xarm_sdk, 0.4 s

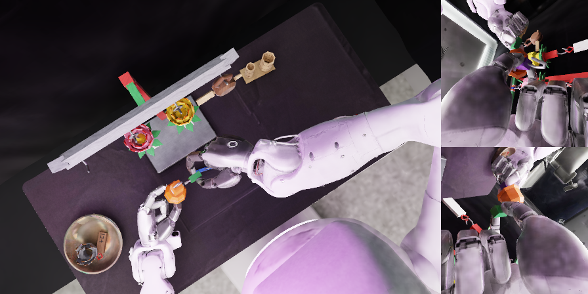R 403 77 283, -2 74 -67, -99 9 12, 10, tips -45 -84 191, -44 -103 193, -27 -77 97, -7 -80 91, 11 -88 81. L 397 150 239, 10 -98 19, 99 7 -14, 12, tips -45 84 190, -45 105 190, -27 77 97, -6 80 92, 12 87 83. Camera 379 24 1045, 6 -5 -100, -58 -81 0
right.set_servo_cartesian([402.9, 77.4, 283.2, 169.9, 47.1, -102.5])
right.set_gripper_position(92)
right.move_thumb(-45.5, -84.4, 191.3)
right.move_index(-44.1, -103.1, 192.6)
right.move_middle(-27.0, -77.2, 96.6)
right.move_ring(-6.7, -79.9, 90.8)
right.move_little(11.1, -87.8, 80.9)
left.set_servo_cartesian([397.3, 150.4, 239.4, -35.9, 76.5, -120.9])
left.set_gripper_position(106)
left.move_thumb(-44.5, 84.4, 189.6)
left.move_index(-44.8, 105.1, 190.4)
left.move_middle(-27.2, 77.1, 97.1)
left.move_ring(-6.4, 80.3, 92.3)
left.move_little(12.0, 87.4, 83.2)

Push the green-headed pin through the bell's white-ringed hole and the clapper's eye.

right.set_servo_cartesian([403.1, 84.2, 285.2, 170.1, 47.1, -102.4])
right.set_gripper_position(0)
right.move_middle(-27.1, -77.3, 96.5)
right.move_ring(-6.6, -79.8, 90.9)
left.set_servo_cartesian([397.3, 150.4, 239.5, -35.7, 76.5, -120.7])
left.set_gripper_position(0)
left.move_thumb(-44.6, 84.2, 189.7)
left.move_index(-44.7, 105.0, 190.4)
left.move_ring(-6.5, 80.3, 92.2)
